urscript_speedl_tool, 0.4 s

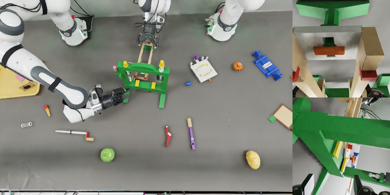R -143 951 351, 84 28 47, 19 -95 23, 60. L -35 978 649, -14 71 -69, 98 2 -18, 77. Camera 1061, -4 95 32, 100 4 0

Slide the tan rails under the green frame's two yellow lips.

speedl(in_tool([-0.010, -0.013, 0.023, -0.02, 0.02, 0.18]), a=5) # right
rq_move(75) # right
speedl(in_tool([0.002, 0.012, 0.009, -0.02, 0.00, 0.03]), a=5) # left
rq_move(142) # left
